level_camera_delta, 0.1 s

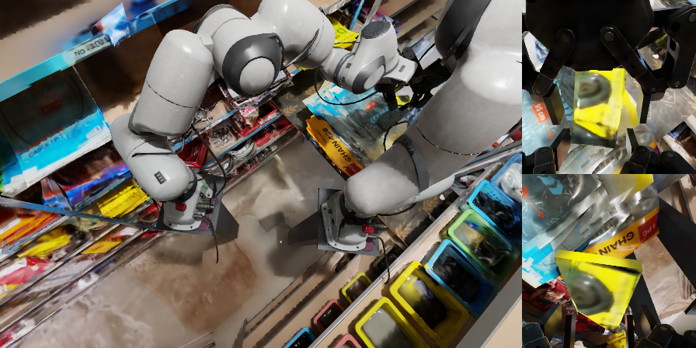R 523 692 539, -48 87 -12, 7 -10 -99, 84. L 499 696 539, 57 82 -2, 7 -7 -100, 63. Camera 887, 1 94 33, 100 -1 0

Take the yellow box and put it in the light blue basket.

R509502501500501497501 L496498499500500501460
